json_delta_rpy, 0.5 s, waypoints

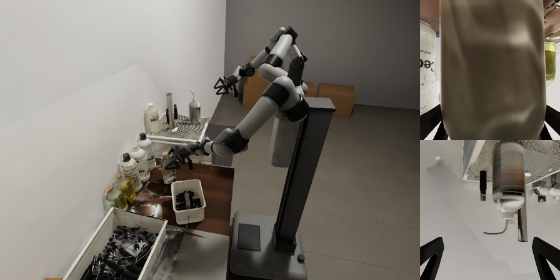R 366 -390 344, 81 24 -53, -29 96 -1, 89. L 563 107 136, 81 25 -52, -30 95 0, 76. Camera 194 1086 982, 12 -82 -56, -99 -14 0

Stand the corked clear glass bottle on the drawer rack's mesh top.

{"right": {"rotation": {"roll": 0.0, "pitch": -0.1, "yaw": 0.0}, "grip": 1.00}, "left": {"position": {"x": -50.8, "y": -104.6, "z": 148.4}, "rotation": {"roll": 0.2, "pitch": -1.1, "yaw": -19.2}, "grip": 0.38}}
